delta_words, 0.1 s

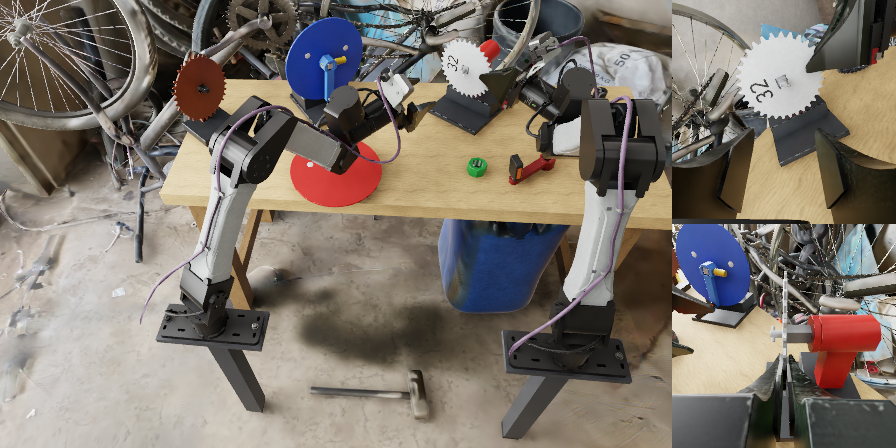R 283 645 904, -68 -21 70, 72 -2 69, 3. L 145 656 873, 86 -26 44, 51 39 -77, 59. Camera 1332, -5 78 62, 100 6 0

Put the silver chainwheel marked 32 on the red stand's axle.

R right 9 up 1 away 6 ccw 1 tipleft 1 close 3 L right 0 open 1
